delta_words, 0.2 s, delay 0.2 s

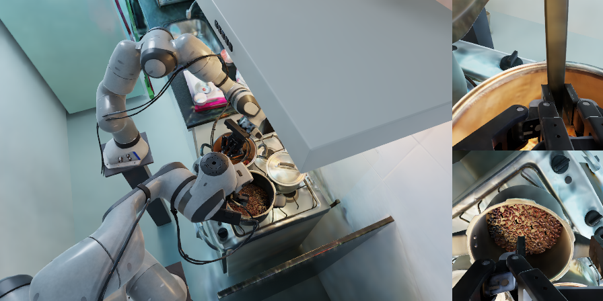R 2 901 385, 10 99 13, -97 7 25, 60. L -25 1086 682, -58 65 -49, -65 -1 76, 15. Camera 1223, -1 83 56, 100 1 0

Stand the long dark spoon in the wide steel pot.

R right 0 open 1 L right 1 up 1 away 1 tipaway 0 open 22
